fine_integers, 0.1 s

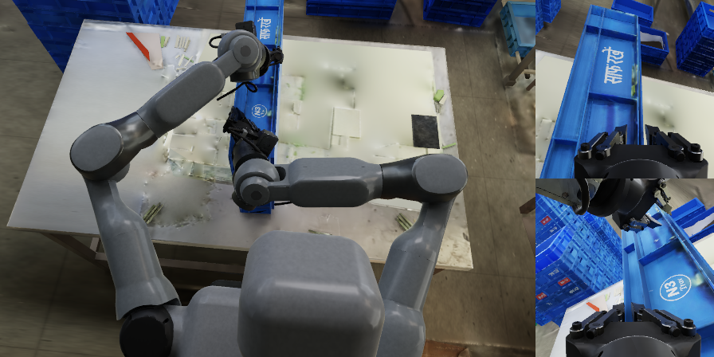R 562 137 397, 86 30 -41, 3 -83 -55, 12. L 740 46 403, 66 -21 -72, 4 -95 31, 26. Camera -34 6 1282, 42 3 -91, 9 -100 1
56186,13707,39663,-22508,3591,-12958,1178,74003,4602,40254,26691,2130,9983,2593

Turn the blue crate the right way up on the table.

56057,13703,39277,-22607,3571,-12877,0,72690,5574,41539,26884,1967,9917,2778
